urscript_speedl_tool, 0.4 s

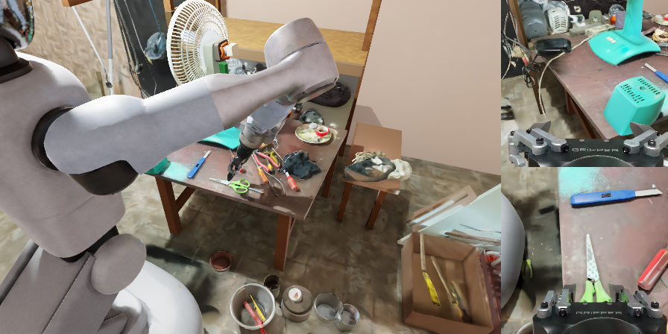R -63 711 794, -34 93 17, 45 0 89, 45. L -550 629 898, 57 58 58, 70 2 -71, 103. Camera 766, 0 65 76, 100 0 0

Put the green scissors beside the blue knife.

speedl(in_tool([-0.018, -0.003, -0.008, 0.06, 0.00, -0.16]), a=5) # right
rq_move(146) # right
speedl(in_tool([0.000, 0.000, 0.000, 0.00, 0.00, 0.00]), a=5) # left
rq_move(0) # left
